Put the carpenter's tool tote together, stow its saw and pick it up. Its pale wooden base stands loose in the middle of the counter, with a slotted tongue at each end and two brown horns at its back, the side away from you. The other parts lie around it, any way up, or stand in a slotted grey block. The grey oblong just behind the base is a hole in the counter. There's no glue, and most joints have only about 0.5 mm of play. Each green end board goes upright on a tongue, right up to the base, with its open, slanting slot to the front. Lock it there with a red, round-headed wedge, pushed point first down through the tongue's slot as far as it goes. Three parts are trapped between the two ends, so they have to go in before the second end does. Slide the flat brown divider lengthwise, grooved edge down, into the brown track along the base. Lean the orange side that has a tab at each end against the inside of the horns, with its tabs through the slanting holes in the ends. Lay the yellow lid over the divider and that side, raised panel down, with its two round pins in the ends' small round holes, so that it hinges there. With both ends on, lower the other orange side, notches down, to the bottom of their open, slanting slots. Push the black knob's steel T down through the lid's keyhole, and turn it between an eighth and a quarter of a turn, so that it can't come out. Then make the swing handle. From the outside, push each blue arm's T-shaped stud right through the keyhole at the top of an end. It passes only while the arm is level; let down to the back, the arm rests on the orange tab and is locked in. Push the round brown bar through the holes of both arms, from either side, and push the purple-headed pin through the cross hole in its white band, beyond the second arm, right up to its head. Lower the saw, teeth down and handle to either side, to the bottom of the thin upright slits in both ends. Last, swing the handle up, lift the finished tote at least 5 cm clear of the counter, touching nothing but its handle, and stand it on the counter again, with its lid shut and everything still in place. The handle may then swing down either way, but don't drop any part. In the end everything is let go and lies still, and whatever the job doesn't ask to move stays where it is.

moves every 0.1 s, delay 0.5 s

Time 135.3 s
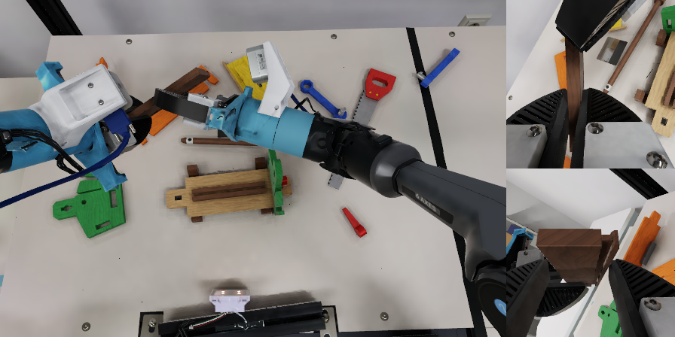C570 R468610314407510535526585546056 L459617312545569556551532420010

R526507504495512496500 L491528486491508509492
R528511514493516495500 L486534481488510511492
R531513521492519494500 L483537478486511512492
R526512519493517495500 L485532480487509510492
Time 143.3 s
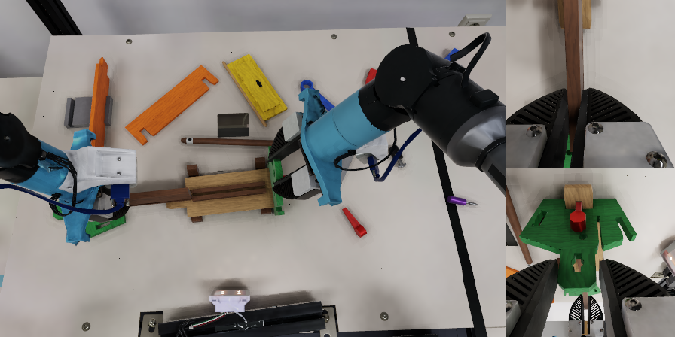C570 R506632293451586491511496401035 L445649287528596502512498401010

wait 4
L500501500
L500501501
L500502501
L502501501
L503501501
L504500501
L506500501
L506500501
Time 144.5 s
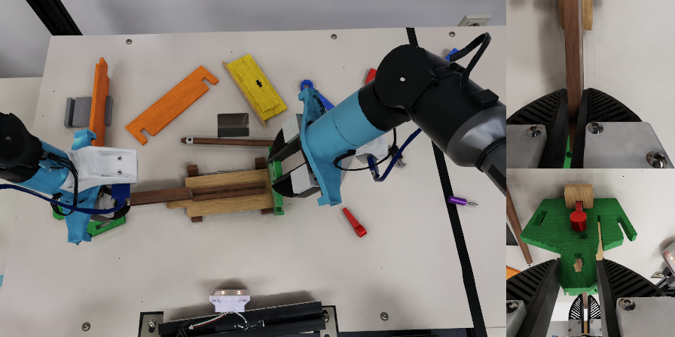C570 R506632294450586491511496401032 L445650287528596502513498401010

L507500501
L508500501
L510500501
L508500501
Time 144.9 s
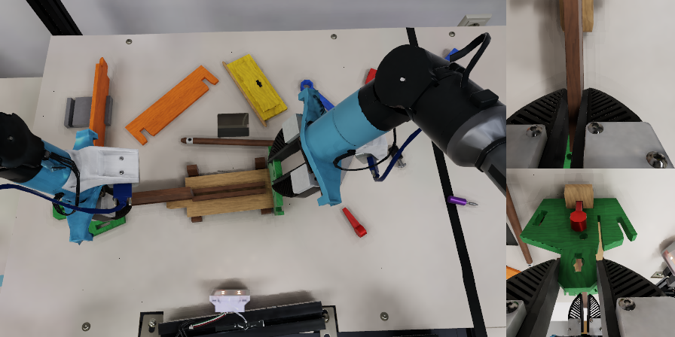C570 R506632294450586491511496401032 L445650287528596502513498401010

L509500502
L509500502
L509500501
L506500501
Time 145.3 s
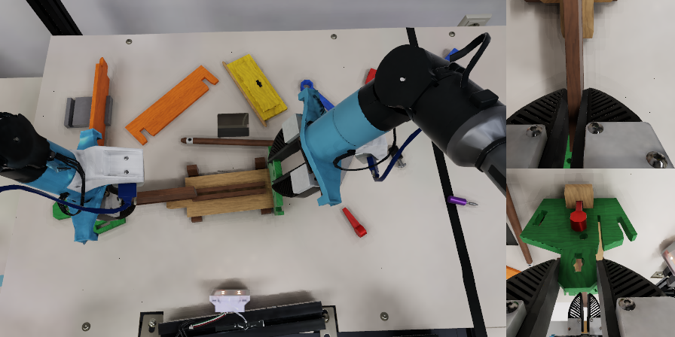C570 R506632294450586491511496401032 L447650287528596502513498401010

L503500501
hold
hold
hold
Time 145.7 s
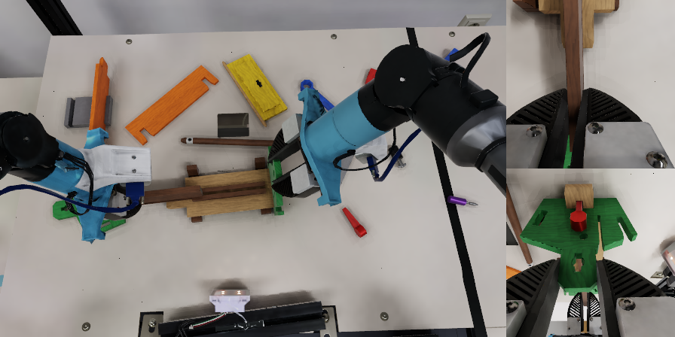C570 R506632294450586491511496401032 L450650288528596502513498401010

hold
hold
hold
hold
L508500501
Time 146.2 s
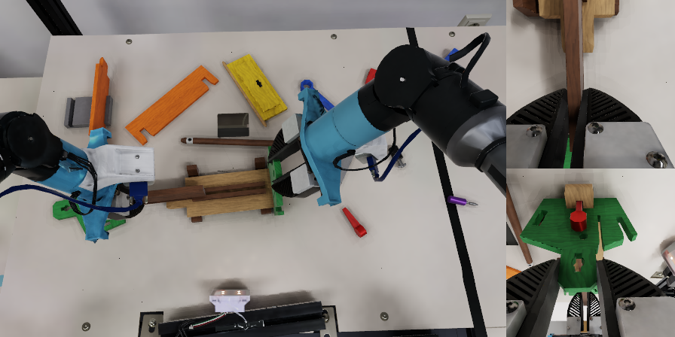C570 R506632294450586491511496401032 L451650288528596502513498401010

L515500502
L521500503
L522500503
L523500503
L523500503502500501492
L522500503
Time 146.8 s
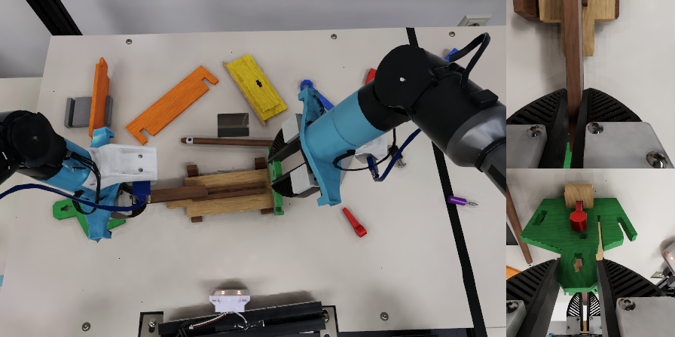C570 R506632294450586491511496401032 L452650288528596502513498401010

L522501503
L522501503
L523501503
L523501503
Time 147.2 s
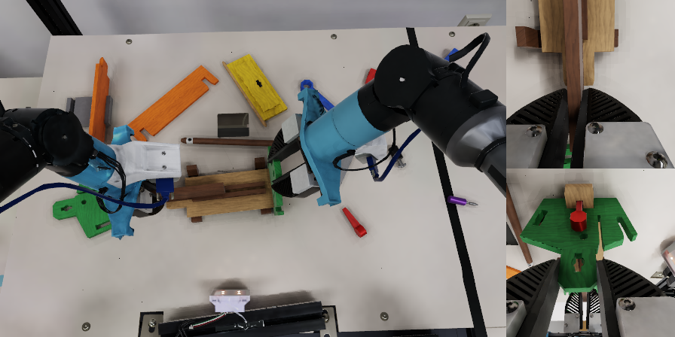C570 R506632294450586491511496401032 L460650289528596502513498401010

L523501503
L515501503
L513501502
L512501502
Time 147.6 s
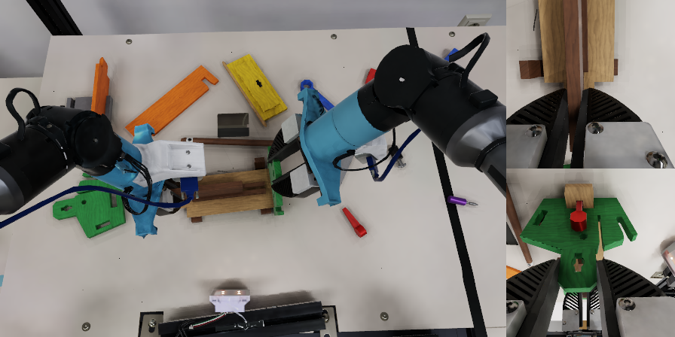C570 R506632294450586491511496401032 L467650290527596503513499401010

L513501502
L509501502
L507501501
L507501501
